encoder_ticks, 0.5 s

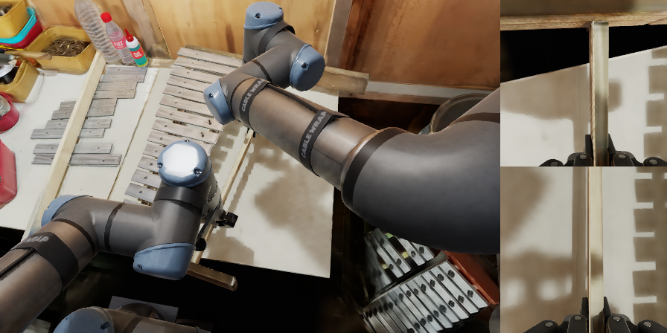R joints -46 -127 -79 -69 104 -125, 532 124 63, -24 10 -97, 20 98 5, 14. L joints -91 -72 -147 -51 92 -170, 272 177 62, 1 4 -100, 20 98 4, 13. Camera 81 7 771, 43 13 -89, 16 -98 -7
1530,598,1146,1259,3228,624,14,1009,1233,377,1466,3100,116,13

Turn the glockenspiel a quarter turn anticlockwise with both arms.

1544,535,1257,1189,3221,550,0,1005,1195,397,1480,3102,25,0
